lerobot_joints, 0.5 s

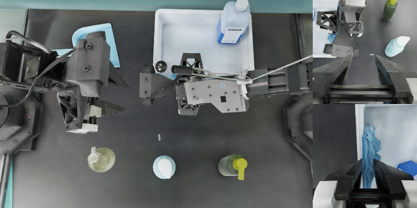R joints -1 16 14 -28 63 13, 103 -67 87, 44 -1 -90, 90 -1 44, 13. L joints -3 -21 19 3 49 -4, -15 76 307, 0 -69 -72, -100 0 -1, 38. Camera -160 5 803, 26 1 -97, 2 -100 -1
{"right_j1.pos": -0.9, "right_j2.pos": 16.3, "right_j3.pos": 13.7, "right_j4.pos": -28.3, "right_j5.pos": 62.9, "right_j6.pos": 12.8, "right_grip.pos": 21, "left_j1.pos": -2.7, "left_j2.pos": -20.9, "left_j3.pos": 18.5, "left_j4.pos": 3.2, "left_j5.pos": 48.8, "left_j6.pos": -4.1, "left_grip.pos": 59}

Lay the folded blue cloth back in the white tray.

{"right_j1.pos": -1.1, "right_j2.pos": 16.4, "right_j3.pos": 13.4, "right_j4.pos": -27.9, "right_j5.pos": 63.3, "right_j6.pos": 12.2, "right_grip.pos": 44, "left_j1.pos": -2.7, "left_j2.pos": -20.9, "left_j3.pos": 18.5, "left_j4.pos": 3.2, "left_j5.pos": 48.8, "left_j6.pos": -4.1, "left_grip.pos": 59}
